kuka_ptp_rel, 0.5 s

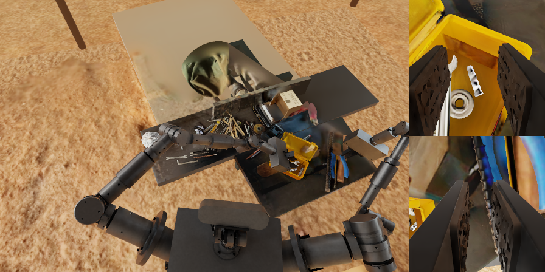R joints 122 -76 -46 -83 29 127 10, 485 -556 142, 11 24 -96, -39 -88 -27, 12. L joints -17 109 34 -47 -35 -19 -93, 444 -324 85, 5 -76 -65, -100 -8 2, 29. Camera -171 41 1240, 53 6 -85, 11 -99 0

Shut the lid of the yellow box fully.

L: PTP_REL {A1 -0.07, A2 -5.76, A3 -2.83, A4 -8.18, A5 7.38, A6 1.36, A7 -2.06}
L: GRIP(30.2)
